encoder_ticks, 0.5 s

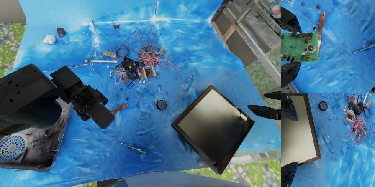R joints 27 -25 -46 -147 33 70 97, 270 -451 291, 53 19 -83, 39 -92 4, 92. L joints -42 60 -70 -132 -36 22 -86, 306 175 153, 0 -1 -100, -67 74 -1, 64. Camera 148 42 679, 40 -12 -91, -9 -99 9
2357,1760,1519,378,2419,2843,3149,92,1573,2732,1250,549,1640,2299,1069,64

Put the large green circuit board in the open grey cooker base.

2357,1760,1519,378,2419,2843,3149,92,1619,2823,1299,599,1721,2355,1163,23
